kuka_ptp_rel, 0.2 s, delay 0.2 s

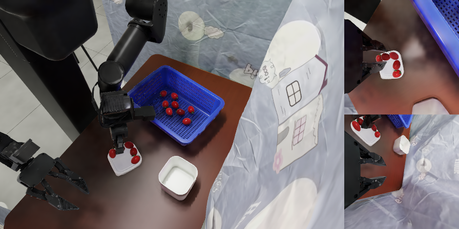R joints 66 -22 -1 -116 -10 -7 -9, 160 -300 184, 78 0 -63, 10 -99 12, 40. L joints -14 14 -90 -87 127 -39 56, 85 -78 30, -10 -19 -98, 74 -67 6, 36. Camera 453 -306 803, -27 50 -82, 88 48 0

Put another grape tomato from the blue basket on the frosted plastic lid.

R: GRIP(39.4)
L: PTP_REL {A1 -4.34, A2 5.35, A3 -0.28, A4 -10.64, A5 -2.50, A6 -1.12, A7 9.44}
L: GRIP(40.7)
